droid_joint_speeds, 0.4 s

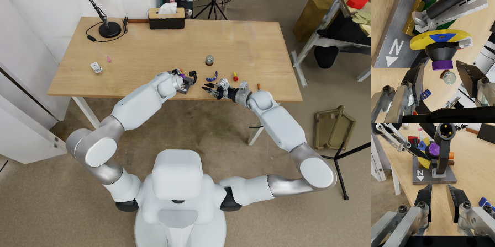R joints -69 -39 45 106 114 -5 -34, 523 -123 73, 55 77 -33, 83 -54 11, 20. L joints 76 80 -66 -93 73 -32 -16, 585 -5 73, 73 -22 -65, 69 29 67, 45. Camera -131 -18 877, 48 -1 -88, 0 -100 1

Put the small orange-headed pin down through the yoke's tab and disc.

[0.04, -0.15, -0.06, -0.30, -0.58, 0.09, -0.44, 0.82, -0.15, -0.11, -0.02, -0.05, -0.20, -0.13, 0.00, 0.54]
